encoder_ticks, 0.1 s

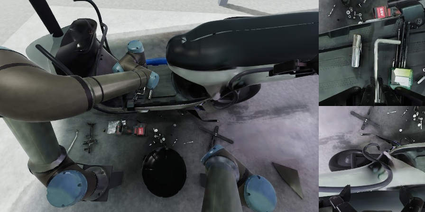R joints 44 -126 110 -95 -71 -40, 375 -415 792, 47 0 -88, 1 100 1, 88. L joints 58 -60 97 -130 -91 -24, 611 123 414, 3 -4 -100, 13 99 -4, 7. Camera 73 2 1131, 45 2 -89, 2 -100 -1
2554,611,3304,962,1243,1588,88,2710,1367,3147,569,1007,1777,7

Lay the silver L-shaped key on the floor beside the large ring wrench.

2554,611,3304,962,1243,1588,88,2664,1263,3251,529,1050,1773,0
